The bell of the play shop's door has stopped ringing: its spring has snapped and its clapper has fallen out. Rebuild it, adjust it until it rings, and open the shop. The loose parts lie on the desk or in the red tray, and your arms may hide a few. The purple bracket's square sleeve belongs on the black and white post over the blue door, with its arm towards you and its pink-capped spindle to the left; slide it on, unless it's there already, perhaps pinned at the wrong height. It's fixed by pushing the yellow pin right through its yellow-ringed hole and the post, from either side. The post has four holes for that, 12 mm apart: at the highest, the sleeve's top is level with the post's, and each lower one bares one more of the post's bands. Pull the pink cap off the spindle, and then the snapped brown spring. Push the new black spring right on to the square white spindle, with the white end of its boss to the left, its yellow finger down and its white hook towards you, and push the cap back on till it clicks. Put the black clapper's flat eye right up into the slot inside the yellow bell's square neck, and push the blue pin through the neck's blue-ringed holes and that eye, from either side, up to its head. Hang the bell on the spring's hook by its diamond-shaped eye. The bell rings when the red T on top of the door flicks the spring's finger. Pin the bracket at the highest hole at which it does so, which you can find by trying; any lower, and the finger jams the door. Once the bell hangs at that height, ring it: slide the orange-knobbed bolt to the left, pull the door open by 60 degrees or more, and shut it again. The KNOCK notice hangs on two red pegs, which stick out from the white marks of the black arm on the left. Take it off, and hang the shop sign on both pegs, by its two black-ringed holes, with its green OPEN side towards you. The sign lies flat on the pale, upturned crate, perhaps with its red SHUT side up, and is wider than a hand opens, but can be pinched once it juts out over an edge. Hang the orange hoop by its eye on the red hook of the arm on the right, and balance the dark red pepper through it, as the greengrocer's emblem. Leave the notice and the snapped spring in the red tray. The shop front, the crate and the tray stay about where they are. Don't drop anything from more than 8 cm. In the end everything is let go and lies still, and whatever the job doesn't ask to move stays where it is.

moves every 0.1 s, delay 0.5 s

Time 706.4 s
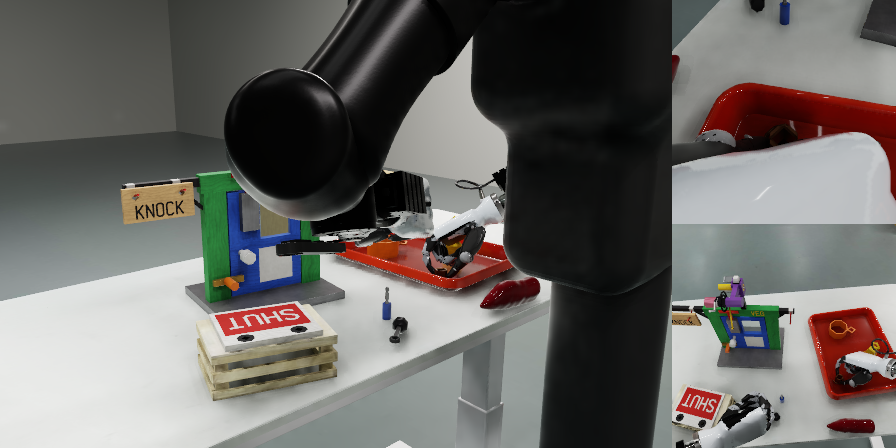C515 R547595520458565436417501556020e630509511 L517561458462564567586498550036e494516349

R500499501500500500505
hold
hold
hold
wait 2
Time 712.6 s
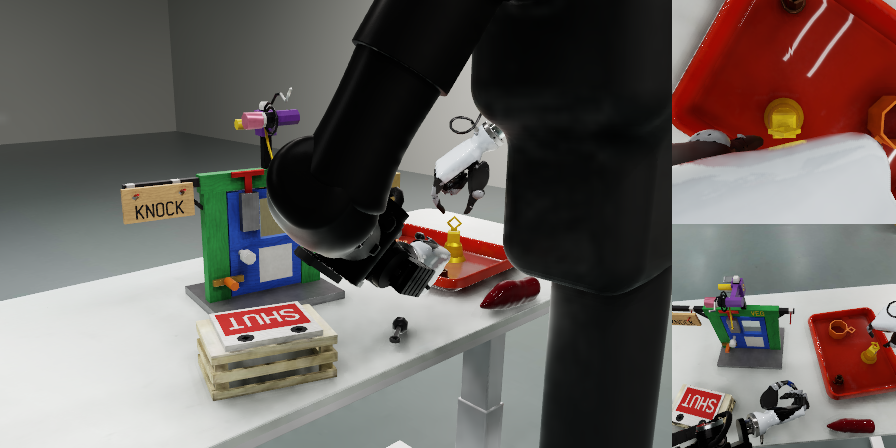C515 R559573554497599484403501524037e633486519 L522580486455516588581549532013e497529379

L493490508507513531490
L493492508507513531490
L493492507506513531490
L492494505505513531490
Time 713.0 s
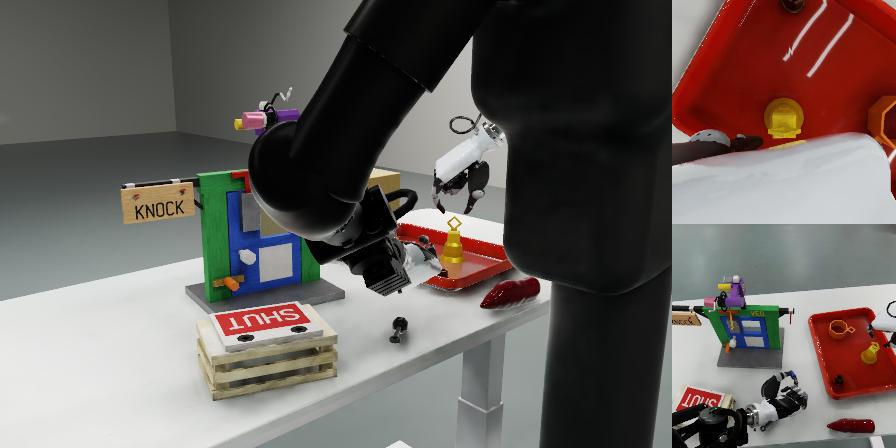C515 R559573554497599484403501524037e633486519 L520575490473488596558578526013e492527384

L493494504505514531490
L493497502505514531490e490488507
L493498501505513532490e491489506
L494502499503513531490
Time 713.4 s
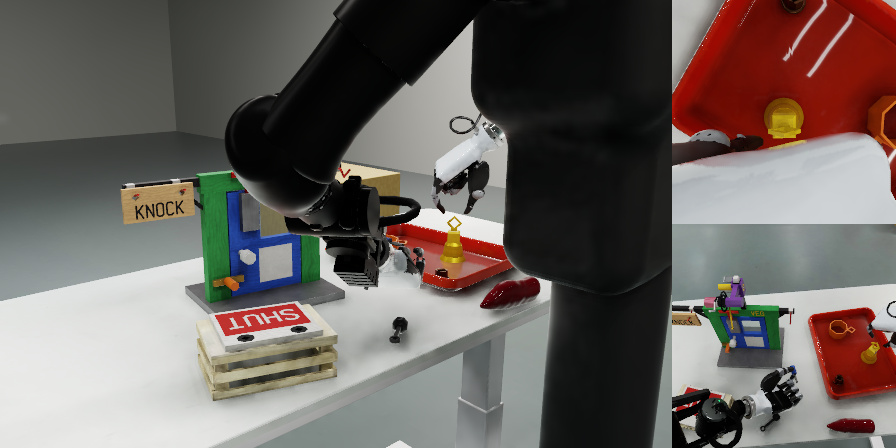C515 R559573554497599484403501524037e633486519 L518573493502473596523594526013e486522389

L494501499503514531490
L492501500503514531490
L493503499503513531490
L493504499502513531490
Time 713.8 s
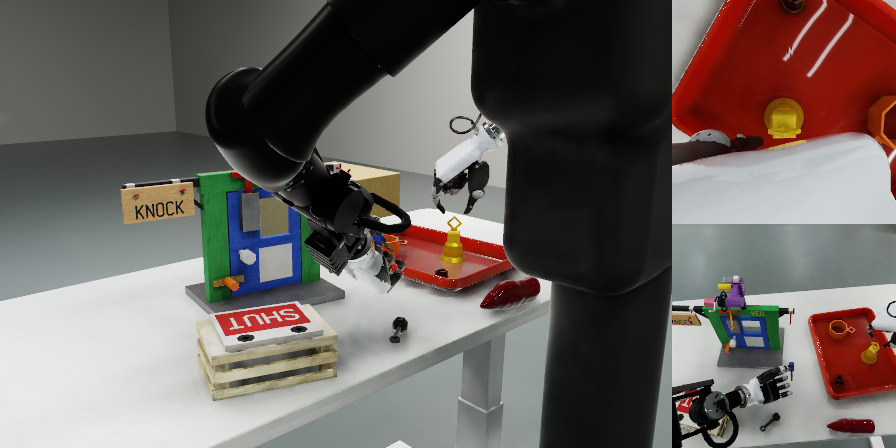C515 R559573554497599484403501524037e633486519 L515571494534475591485594532013e481516393

L494506498502514531490
L495506499501515531490e498489514
L496508498501514530490e500491514
L497511496500513530490
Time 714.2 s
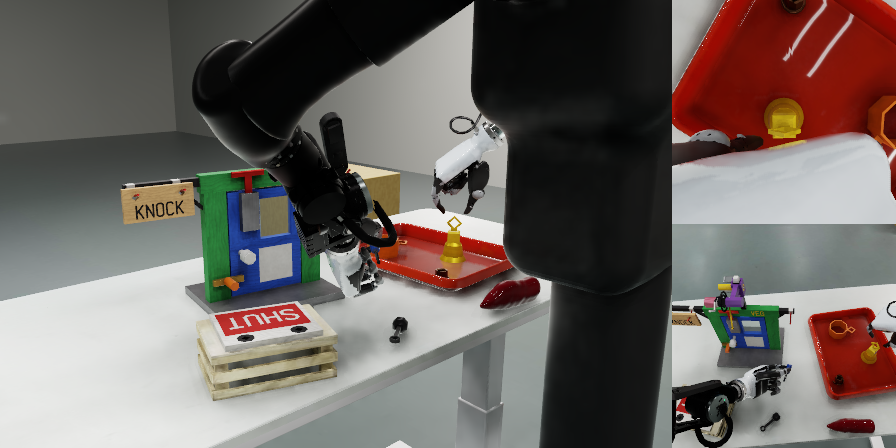C515 R559573554497599484403501524037e633486519 L513573493559494580453578541013e478510398

L497512497499514531490
L498510499499514531490
L498511499498513530490e508516496
L496519492495509527490
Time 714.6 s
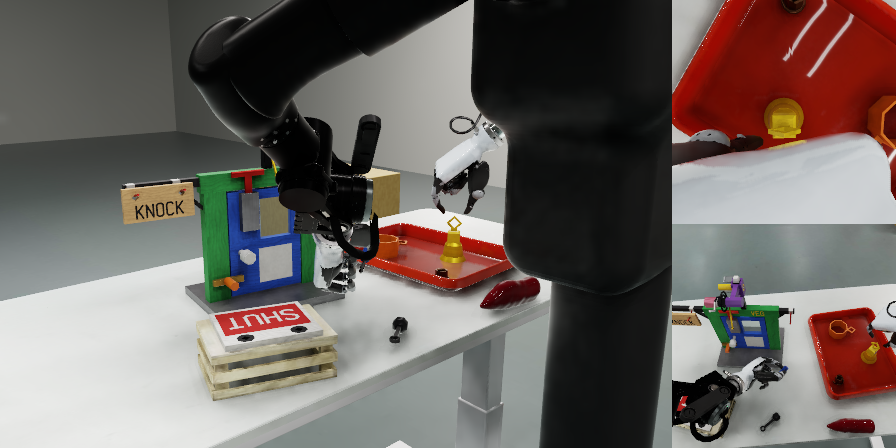C515 R559573554497599484403501524037e633486519 L510576491571524567432550554013e477505404

L497520491495507523490
L500514497497505515490e509511504
L501515497498503509490
L501518496498502505490
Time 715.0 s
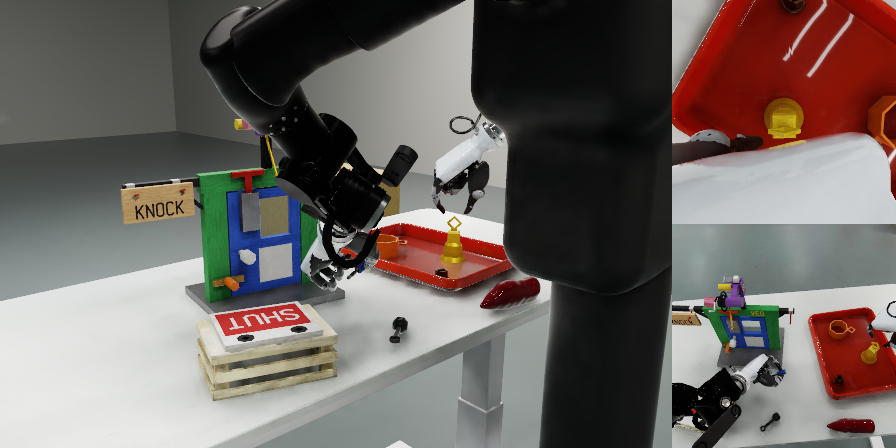C515 R559573554497599484403501524037e633486519 L509580491565555552429519568013e478503410

L501518498
L502517499e510521488
L502518498e510523484
L501516492
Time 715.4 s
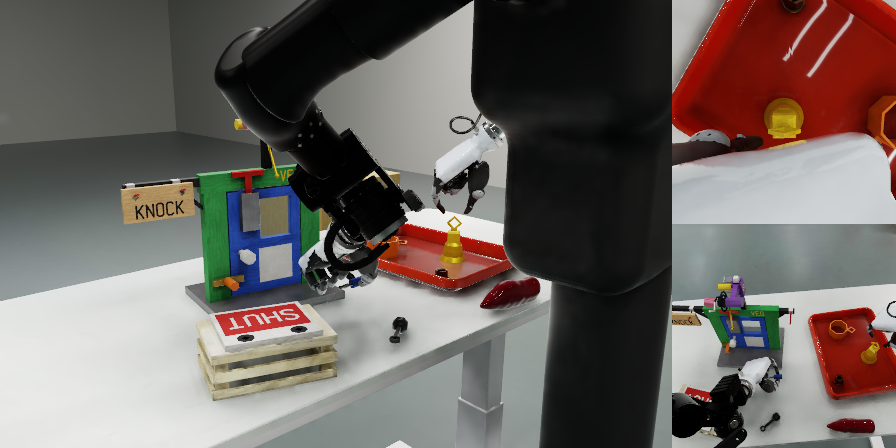C515 R559573554497599484403501524037e633486519 L508586489550575543433502574013e481508410

L502507496
hold
hold
hold
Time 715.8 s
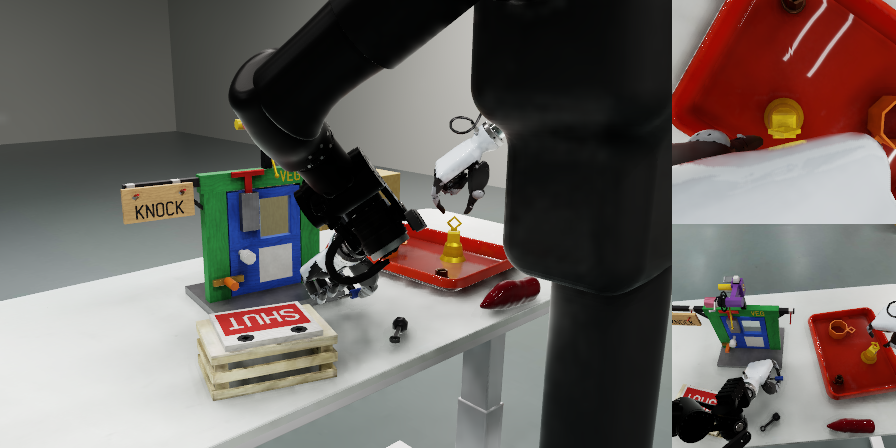C515 R559573554497599484403501524037e633486519 L508592490548577542434500576013e485513409

hold
L500500499500500500527
L500500499500500500527
L500500500500500500518
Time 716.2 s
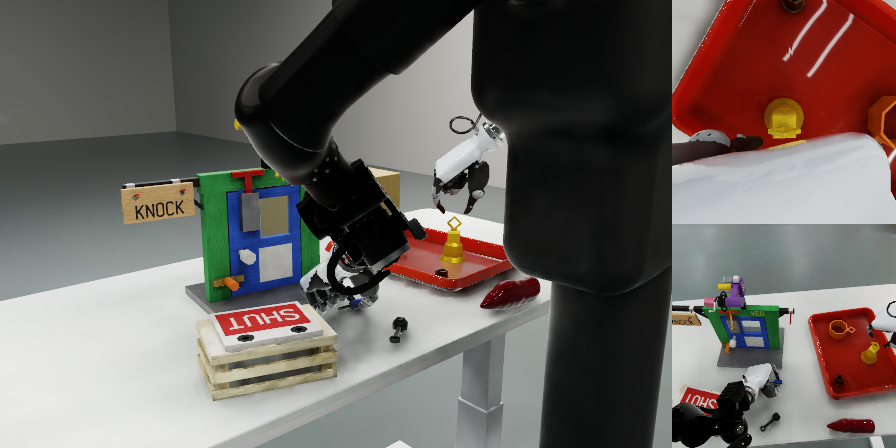C515 R559573554497599484403501524037e633486519 L508595488548577541434501575013e486515407

hold
hold
hold
hold
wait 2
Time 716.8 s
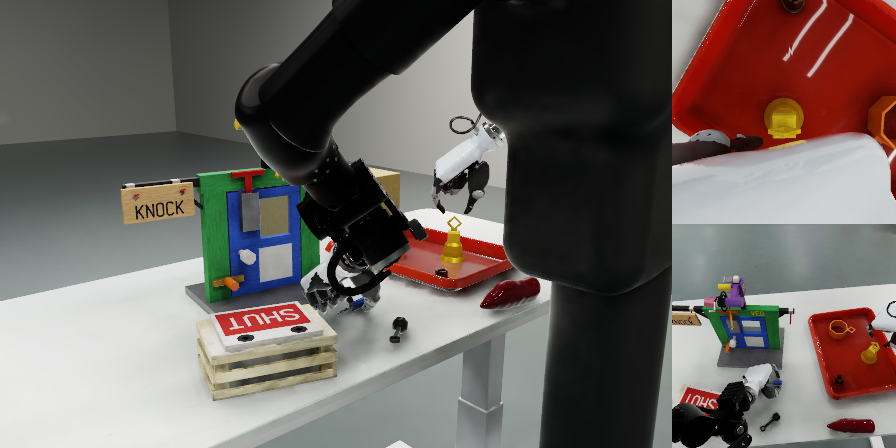C515 R559573554497599484403501524037e633486519 L509595488549577541434501575031e486516407

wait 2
R500507500
R500513499
R501518498
R500520498
R500519498
R500517498
R500514499
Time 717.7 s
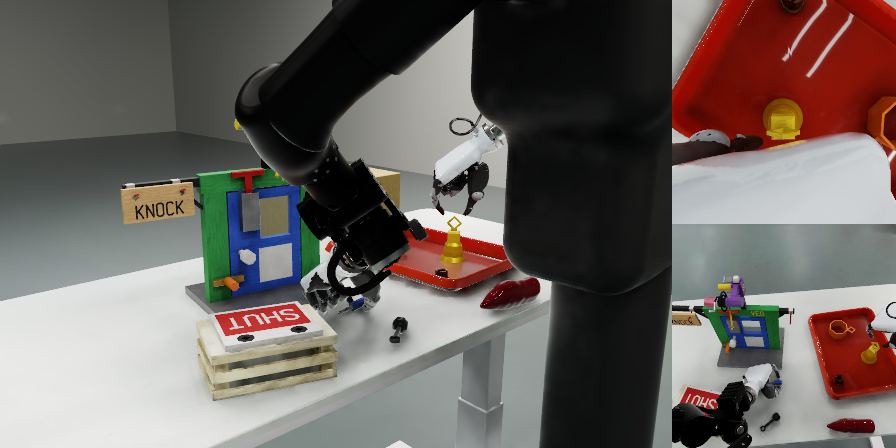C515 R559574554497599484403501524037e632487519 L509595488549577541434501575031e486516407

R500513498
R500507499500501500460
R501503500500501500460
R501500502500500500481
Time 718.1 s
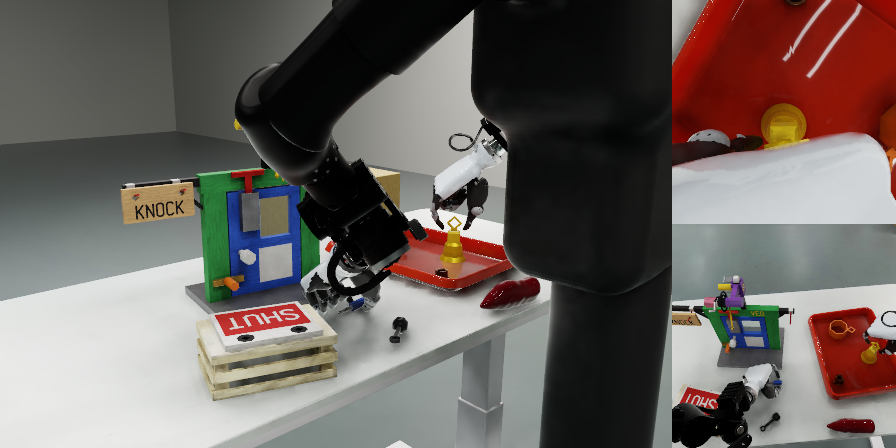C515 R558582553497599484403501524037e630491518 L509595488549577541434501575031e486516407

R501500501500500500481
R501500501500501500481
hold
hold
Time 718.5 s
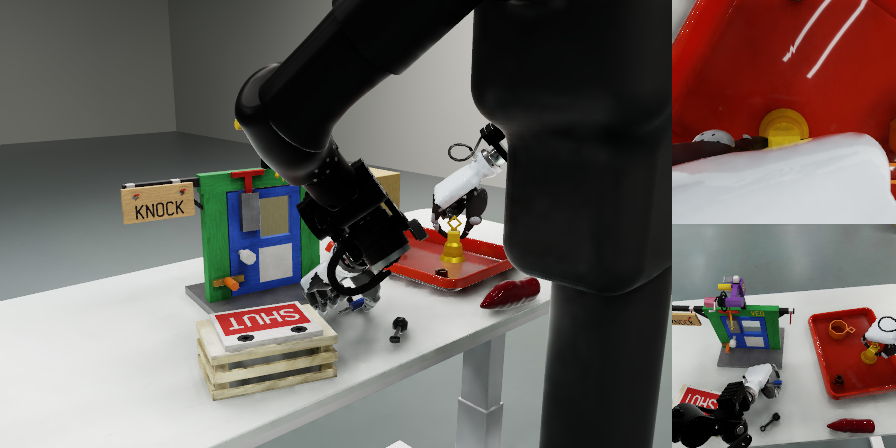C515 R558586552497599484403501524023e628493518 L509595488549577541434501575031e486516407

hold
hold
R500491500 L495493496
R500482500 L491485492
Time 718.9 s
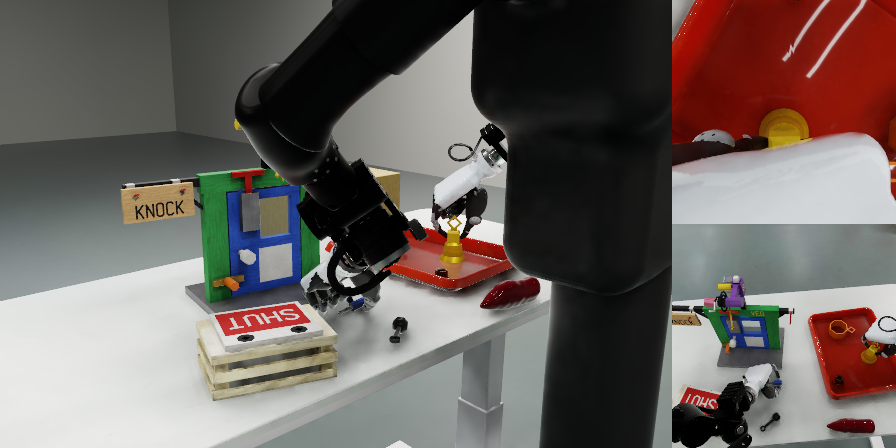C515 R558586552497599484403501524023e628493518 L509595488549577541434501575031e486515407

R492470497501496503490 L492479494499497493500
R485465492502493505490 L495477497497494486500e486494478
R474459482504488508490 L502476501495492478500e490498478
R466455474505484510490 L508482498492490472500
R462451470506482511490 L511480501493489470506
R462450469506482511490 L510478503494489470506
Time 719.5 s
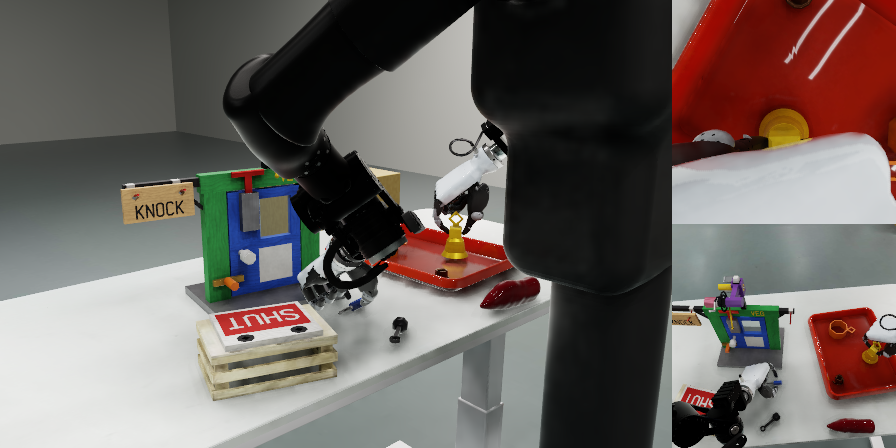C515 R559582551497598483403501524023e630491518 L507591486550576542433503574031e483513405

R464449467507483512490 L510478501495489470507
R465449466508483512490 L509478500496489470505
R468448465508484513490 L509478497496489469506
R469447464508484513490 L508478497495489469505e496497489
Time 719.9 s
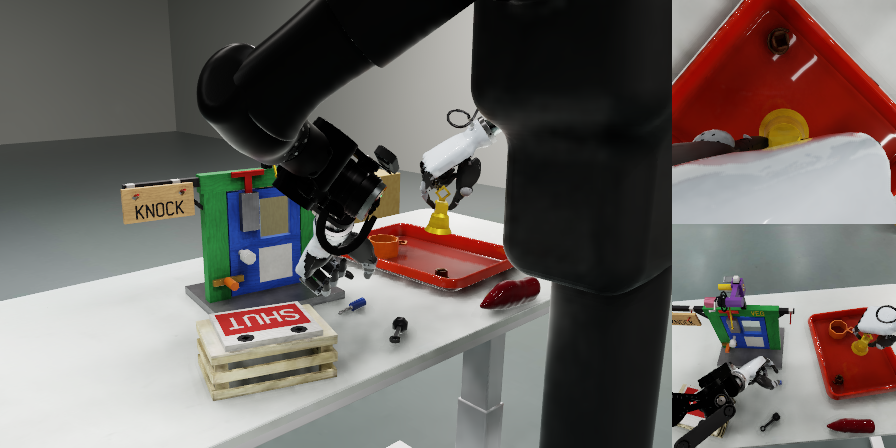C515 R548566542490599486401490506023e633484519 L508581488568558545430533564032e479511398

R471448463508484513490 L506478497496489469506e496497490
R471449462509484514490 L503475500498488470505
R475456466508487512490 L503476498498488470506
R478462469507489510490 L506479496497489469505
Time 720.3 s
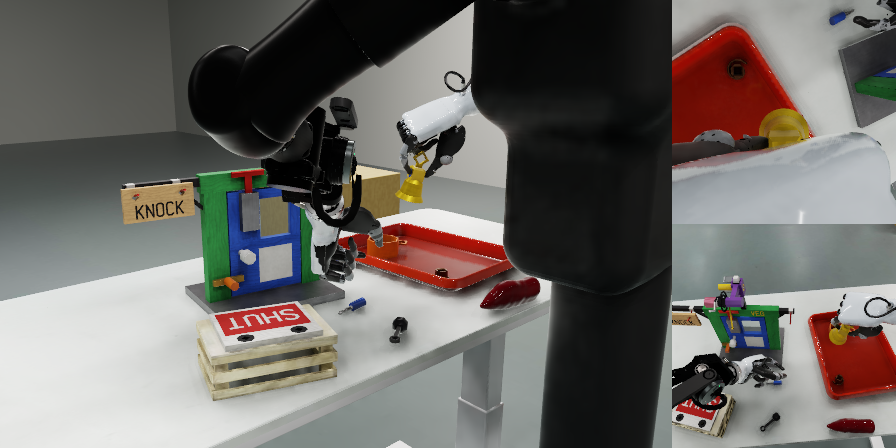C515 R534546528477597492405476480023e634479519 L512571489580526554444566550037e478511394

R484472477505492508490 L505479496497489469506e503505486
R489480483503495506490 L505479497498488469505e503505487
R494489492502497503490 L502477499499488470506
R497495496 L503477499499488469505
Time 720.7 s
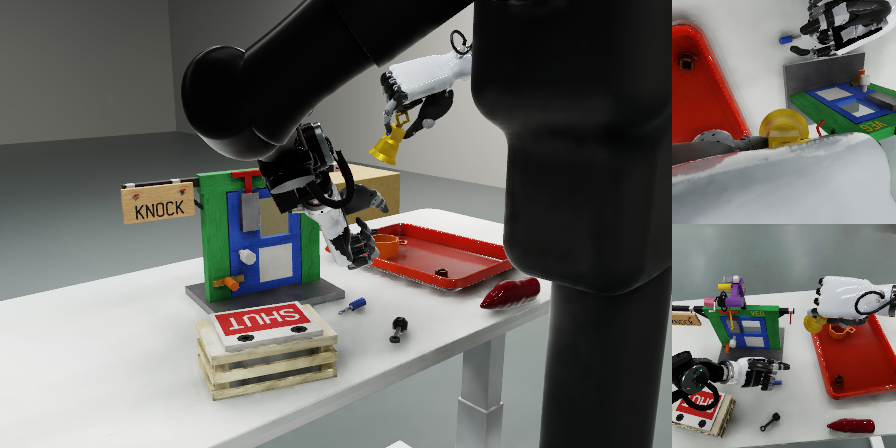C515 R524527513461592496417463457023e633475519 L515561489574492567473588540041e477512389

R498498499 L505478499498488468506
R498497499 L505479500498488468505
R499497500 L504479502499488468506
R499498500 L504479504499488468505e517514492
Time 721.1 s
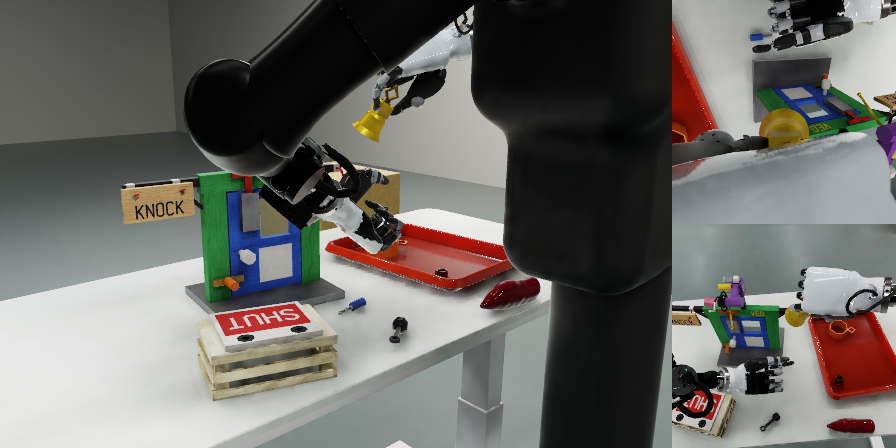C515 R519517504453588497425459447023e631474519 L517551489550464579509593536046e480515383

L504480507498488468500e518515496
L503480510498489470500
L502482511498491473500
L503485511498492475500
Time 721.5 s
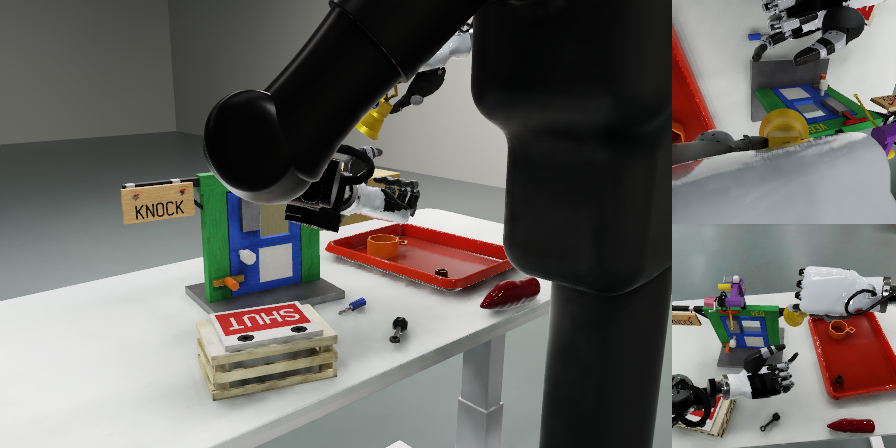C515 R518517504453588497426459447023e630474520 L517541489515450585543581540050e485521378

L503489508498494482500
Re498494500 L504492505499497487500
Re498494500 L502496503500499494500
L502499501
